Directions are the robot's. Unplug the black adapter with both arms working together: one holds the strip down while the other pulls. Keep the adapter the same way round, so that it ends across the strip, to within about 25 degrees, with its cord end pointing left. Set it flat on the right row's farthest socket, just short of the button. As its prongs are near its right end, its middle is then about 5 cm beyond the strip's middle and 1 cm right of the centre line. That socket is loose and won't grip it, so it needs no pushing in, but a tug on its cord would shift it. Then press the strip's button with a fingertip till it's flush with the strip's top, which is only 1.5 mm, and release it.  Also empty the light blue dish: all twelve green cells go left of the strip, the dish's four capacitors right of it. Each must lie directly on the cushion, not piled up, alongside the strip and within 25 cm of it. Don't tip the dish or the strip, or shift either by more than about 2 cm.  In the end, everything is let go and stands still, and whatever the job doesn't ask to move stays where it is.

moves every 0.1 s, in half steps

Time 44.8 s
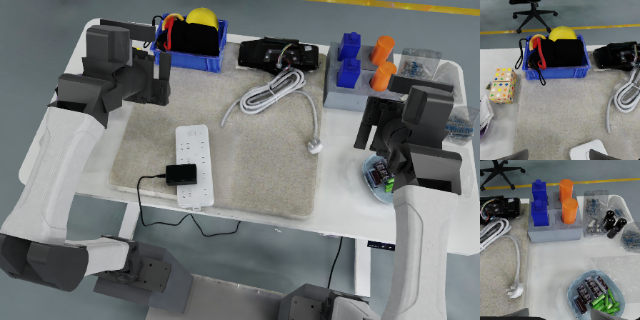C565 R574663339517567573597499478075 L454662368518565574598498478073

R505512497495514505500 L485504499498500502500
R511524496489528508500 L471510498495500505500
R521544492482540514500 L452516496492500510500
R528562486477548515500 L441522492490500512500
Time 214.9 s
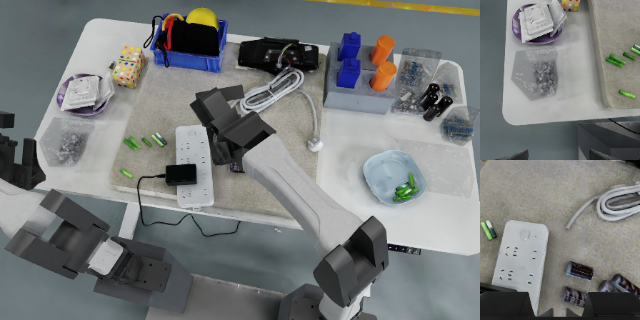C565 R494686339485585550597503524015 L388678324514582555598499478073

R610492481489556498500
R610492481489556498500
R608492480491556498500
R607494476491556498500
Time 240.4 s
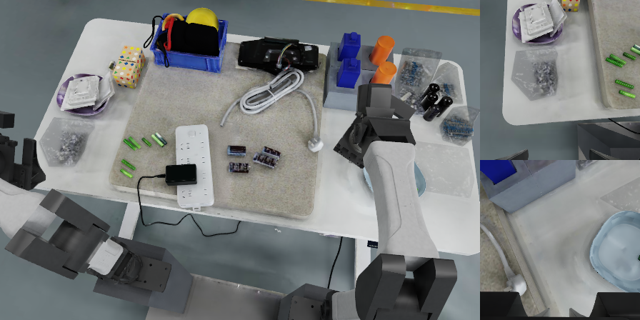C565 R566692342519589541579511440023 L388678324514582555598499478073

R584522491490538502500
R584520493491538504500
R585514495493540504500
R587510496494540501500
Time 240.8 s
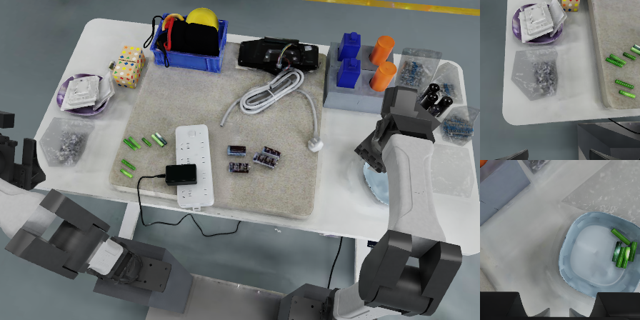C565 R579698340525592531565508424023 L388678324514582555598499478073

R585506499496540501500
R585508497496538501500
R582512493496538501500
R558506492498528500500
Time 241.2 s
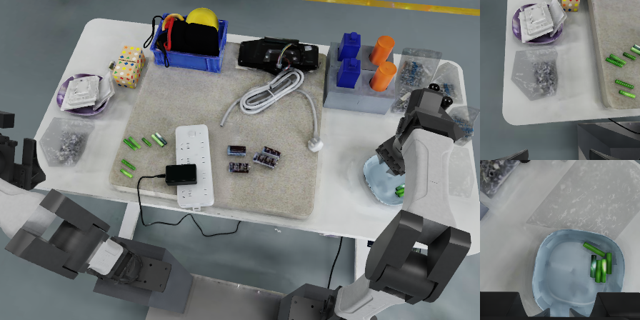C565 R592702340530593522549505413023 L388678324514582555598499478073

R547508490500516500500
R541506491504508499500
R543510493
R537512492
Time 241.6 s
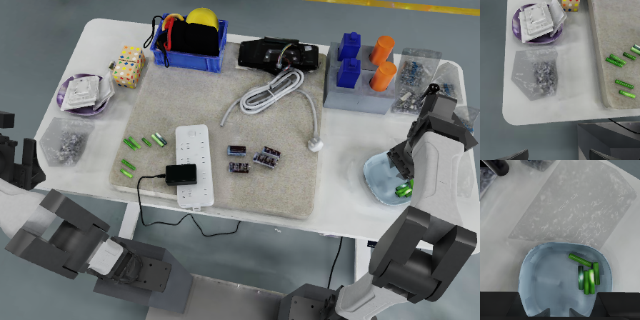C565 R599704338532593520542505409023 L388678324514582555598499478073

R527514492
R520514496
R515514495
R515512495
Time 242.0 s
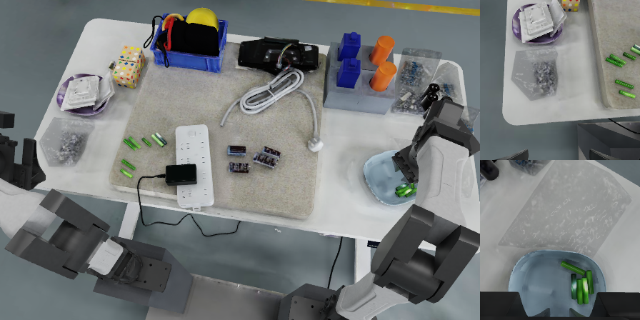C565 R602706337533592520542505409023 L388678324514582555598499478073

R515512495
R513512495
R513512493
R509508496
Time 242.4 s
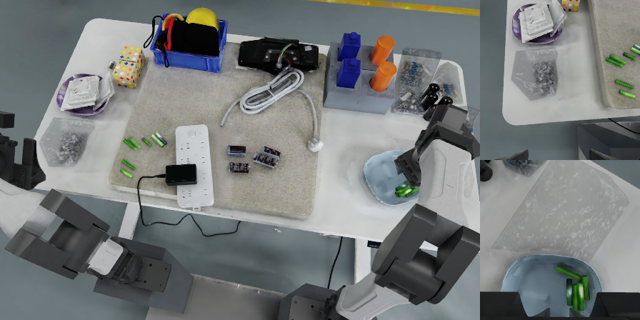C565 R604708336533592520542505409023 L388678324514582555598499478073

R506504499
hold
hold
hold
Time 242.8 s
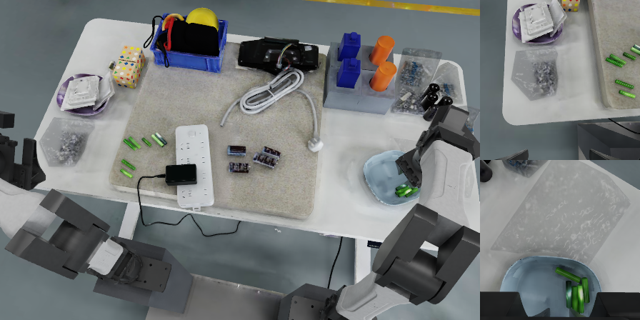C565 R604709336532592521543505410023 L388678324514582555598499478073

hold
hold
hold
hold
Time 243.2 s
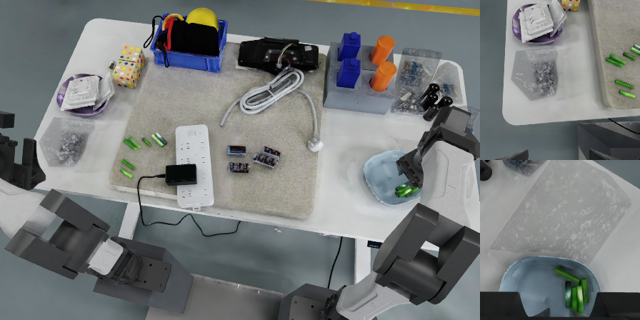C565 R604709335531593521543506410023 L388678324514582555598499478073

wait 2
R505502495498502500500
R508504490498504500500
R509506486496506501500
R508504488
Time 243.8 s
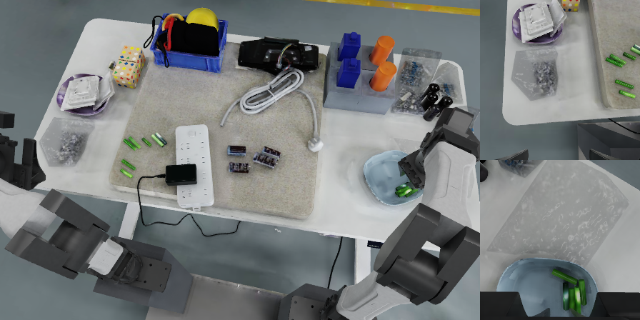C565 R606709335531593520542506410023 L388678324514582555598499478073

R502510491
R498516492495502503500
R498518492493500504500
R498520492493500504500
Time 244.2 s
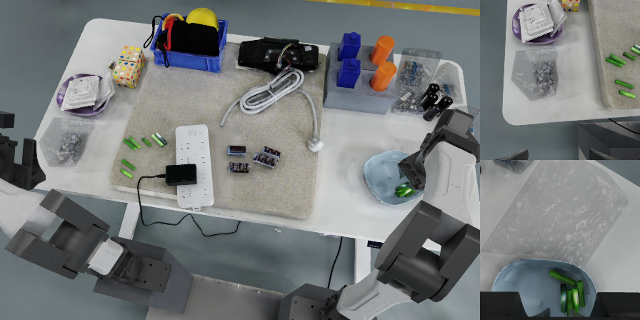C565 R606711334530594518542504409023 L388678324514582555598499478073

R498520492493500504500
R497514495495502503500
R497516495495502503500
R497516495495502503500
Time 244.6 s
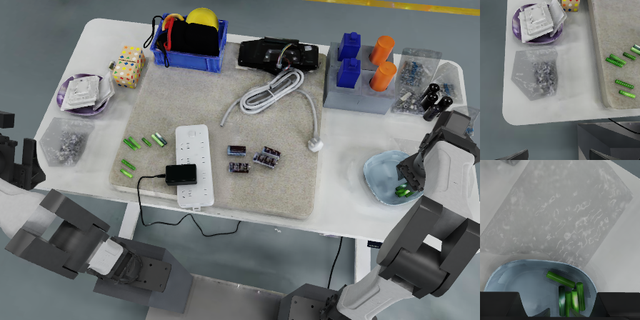C565 R606714334529594516542503409023 L388678324514582555598499478073

R497516495495500503500
R497516495495500503500
R496518493495502503500
R496516493495502503500
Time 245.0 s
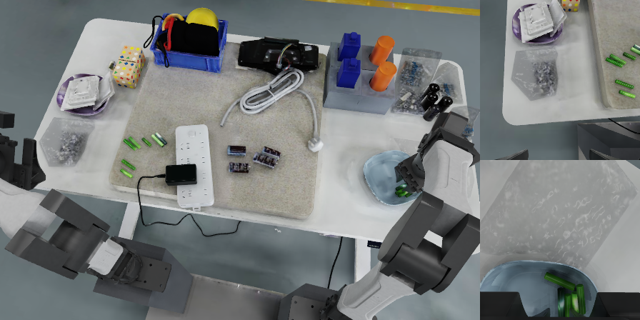C565 R605716333527595514542501409023 L388678324514582555598499478073

R496518493495502503500
R496520493493500504500
R496524493493500504500
R500500500500500500500
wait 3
R500502500500500500477
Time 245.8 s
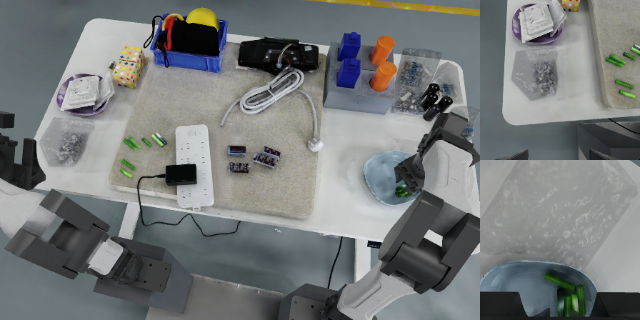C565 R606716333527595513542501409017 L388678324514582555598499478073

R500502500500500500477
R498502500500500500490
R498504498
hold
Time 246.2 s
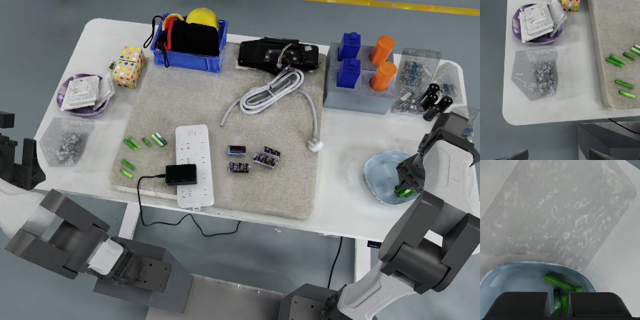C565 R606716333527595514542501409000 L388678324514582555598499478073

hold
R498486500505502497500
R500470502511502494500
R497446505516500490500
R495424505520500488500
R480408502516498489500
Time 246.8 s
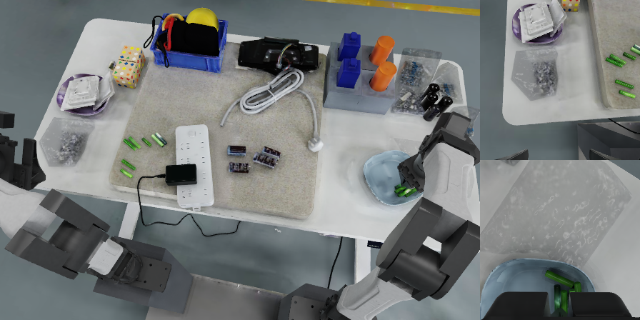C565 R606713333529594517542503409000 L388678324514582555598499478073

R462404496509498492500
R446410487499496496500
R438412484495496497500
R440414478495498495500
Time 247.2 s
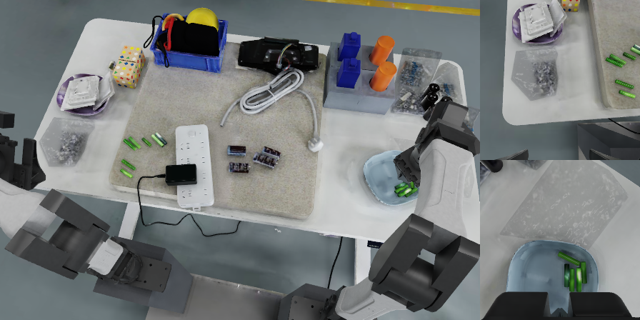C565 R598702333530593520546504412000 L388678324514582555598499478073

R445416471493500493500
R464436473495502495500
R481454479497504495500
R494470483499506494500
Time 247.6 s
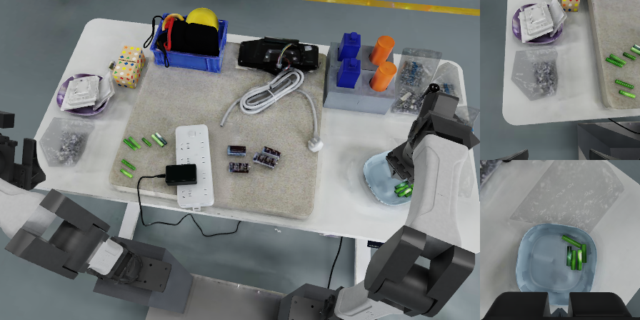C565 R592696331529594517548501412000 L388678324514582555598499478073

R500472488501506494500
R503472493505504493500
R504472497505504493500
R504472497505504493500
R504472497507504493500
R502472500507504493500
R502472500507504494500
R502472500507504493500
R502472500507504493500
R502472500507504493500
R502472500507502494500
R502472500507502494500
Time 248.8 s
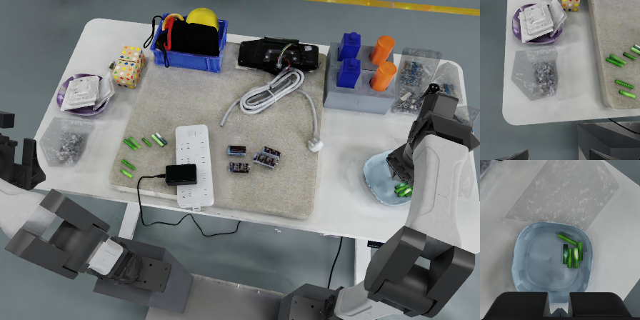C565 R592695330530594516547500412000 L388678324514582555598499478073

R502474500505502495500
R502478500505502495500
R502478500503502495500
R502478500505502495500
R502478500505502495500
R502478500505502495500
R502478500505502495500
R502478500505502495500
R502480500505502495500
R502480502505502495500
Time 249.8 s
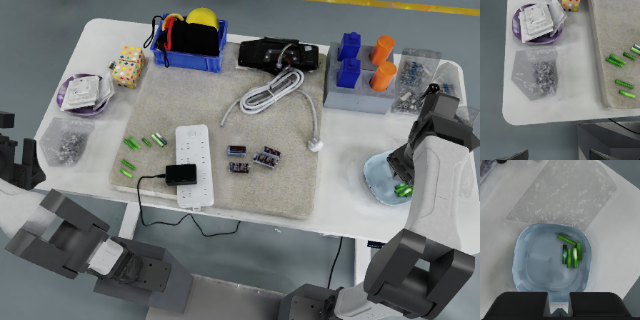C565 R593694330531594517547500412000 L388678324514582555598499478073

R500482502
R500486502
R500486502
R498486502
R511498512
R522510520506502499500
R537524531508502498500
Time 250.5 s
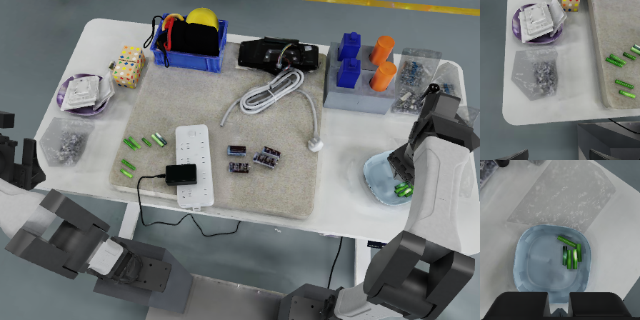C565 R593694331532593518546501411000 L388678324514582555598499478073

R545538542510502500500
R537536533506502501500
R531538532507500503500
R524536528505498503500
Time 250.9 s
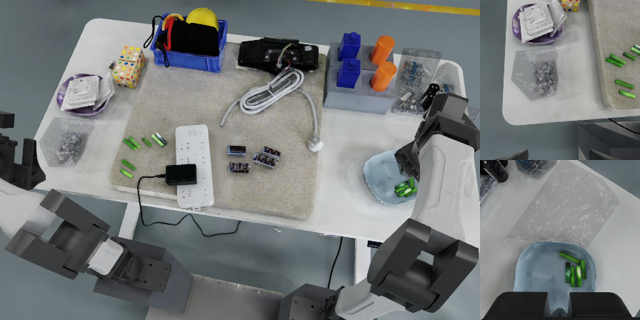C565 R599698335533592520544504410000 L388678324514582555598499478073

R526540525
R521538520
R517536511501498504522
R513532505502496502522
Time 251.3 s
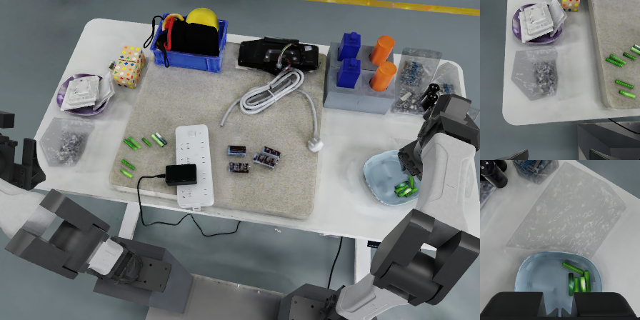C565 R602701337533592521543505410014 L388678324514582555598499478073

R513530501500496502519
R512530500
R511528502
R512532500
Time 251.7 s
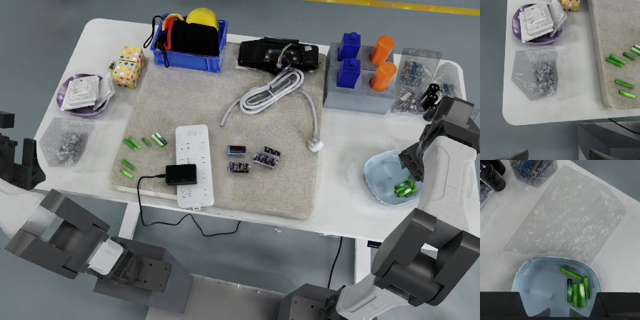C565 R604703337534591523544506410023 L388678324514582555598499478073

R507532496
R504528497
R502524500
R500522502
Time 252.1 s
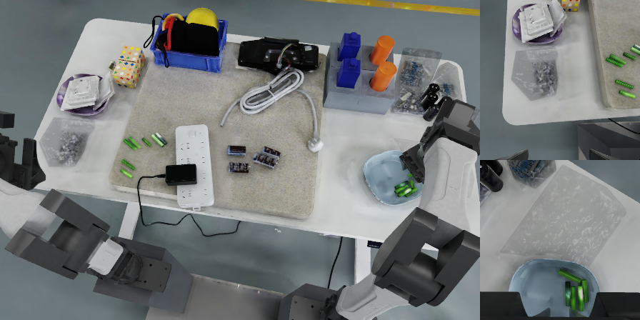C565 R605704337534591523544506410023 L388678324514582555598499478073

R498522500
R498522498
R498522498
R498522498
R498522498
R498522498
R500520498
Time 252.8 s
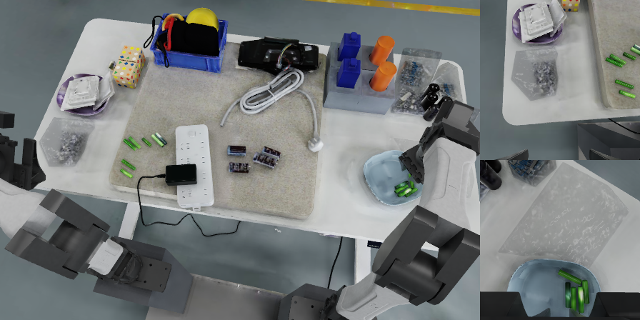C565 R605706337533592522544506410023 L388678324514582555598499478073

R500514498
R502504500
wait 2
R503502495500502500500
R506504491
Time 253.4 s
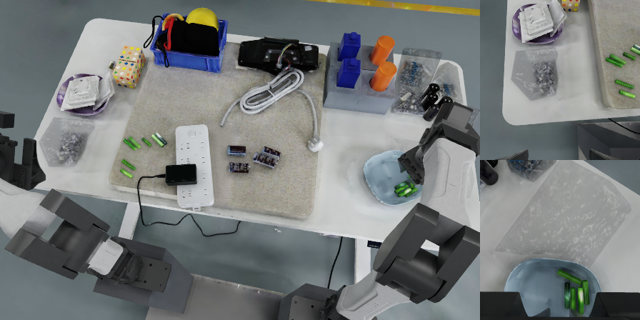C565 R605707336532592521544505411023 L388678324514582555598499478073

R506506489498504502500
R504508491
R501510496496502503500
R497514496
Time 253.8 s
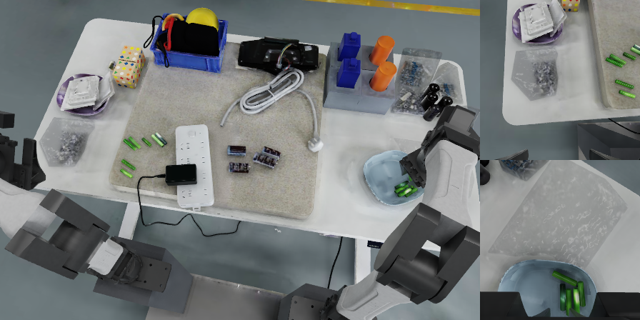C565 R606708335532593520543505410023 L388678324514582555598499478073

R497518496495500503500
R497518496495500503500
R497518496495500503500
R497518496495500503500
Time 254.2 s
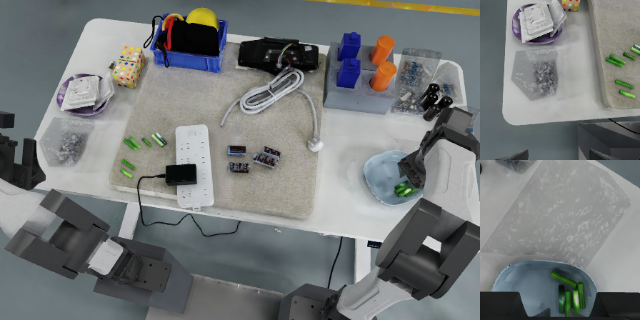C565 R606711335530594518543503410023 L388678324514582555598499478073

R497518496495500503500
R497516496
R497518496495500503500
R497520496495500503500
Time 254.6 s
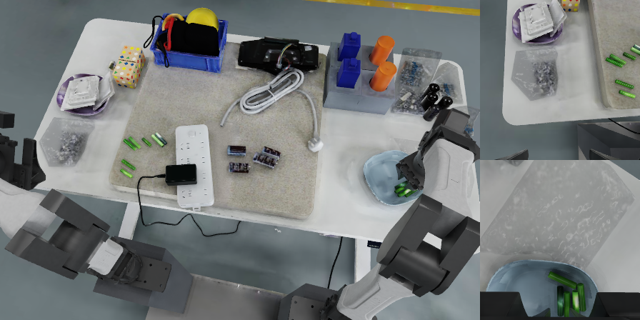C565 R606714334529594515543502410023 L388678324514582555598499478073

R498518498495500503500
R498518498495500503500
R498516498
R498514498496500503500
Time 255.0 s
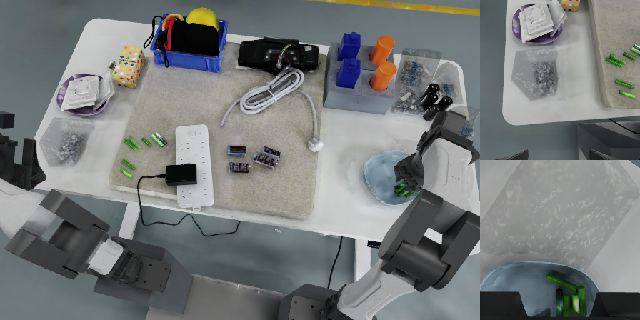C565 R605717334527595513543500410023 L388678324514582555598499478073

R497514496496500503500
R497518496495500503500
R497518496495500503500
R497518496495500503500
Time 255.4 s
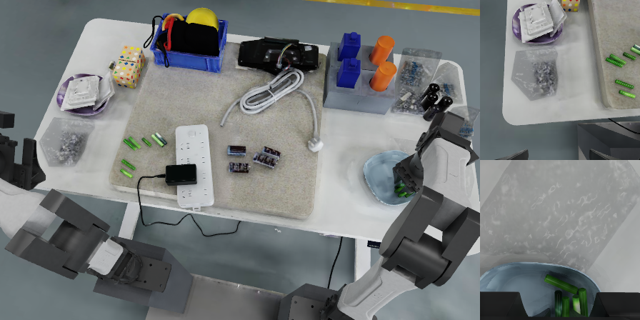C565 R605718334526596511543499410023 L388678324514582555598499478073

R500500500500500500500
hold
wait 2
R500500500500500500478
R500500500500500500478
